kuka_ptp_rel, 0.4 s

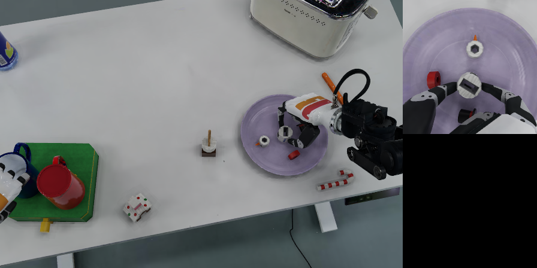R joints 80 -32 -43 60 -43 -7 15, 478 -246 26, -13 37 -92, 96 27 -2, 30, tips -8 105 204, -9 159 209, -16 119 145, -37 124 145, -55 128 144. L joints -76 80 14 -102 113 18 -10, 392 307 183, 25 -1 -97, 73 -65 20, 33, tips -16 117 185, -11 178 186, 1 134 131, 21 141 129, 39 150 128. Camera 148 9 948, 37 -7 -93, -18 -98 0

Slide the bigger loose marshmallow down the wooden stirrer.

R: PTP_REL {A1 10.74, A2 -2.16, A3 0.75, A4 11.90, A5 0.81, A6 2.13, A7 -8.20}
R: GRIP(0.0)
L: GRIP(37.5)
